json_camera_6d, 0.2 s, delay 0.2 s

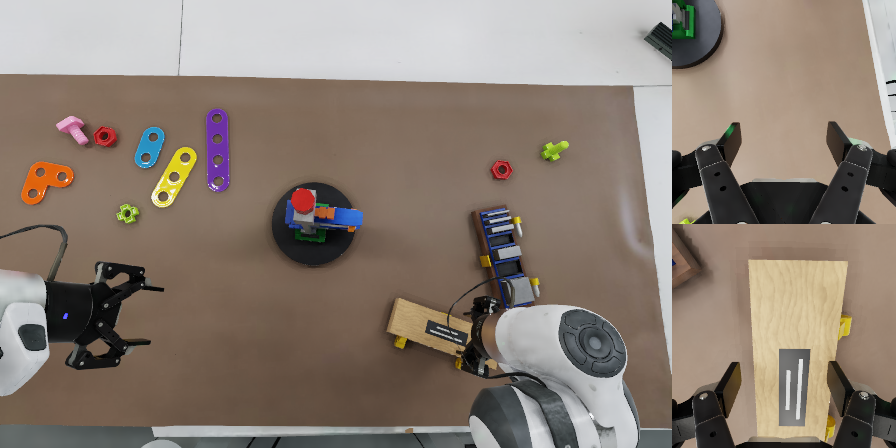R 266 227 689, -3 28 96, -31 91 -28, 75. L -296 147 539, 40 27 87, -15 96 -23, 79. Camera 765, 2 -16 -99
{"right": {"position": [0.266, 0.227, 0.689], "rotation": [0.951, 0.305, -0.057, -0.308, 0.909, -0.280], "gripper": 0.075}, "left": {"position": [-0.296, 0.147, 0.539], "rotation": [0.903, 0.036, -0.429, -0.146, 0.963, -0.227], "gripper": 0.079}}

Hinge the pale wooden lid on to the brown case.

{"right": {"position": [0.262, 0.236, 0.689], "rotation": [0.944, 0.328, -0.032, -0.323, 0.902, -0.286], "gripper": 0.074}, "left": {"position": [-0.297, 0.147, 0.539], "rotation": [0.902, 0.038, -0.429, -0.148, 0.963, -0.226], "gripper": 0.079}}
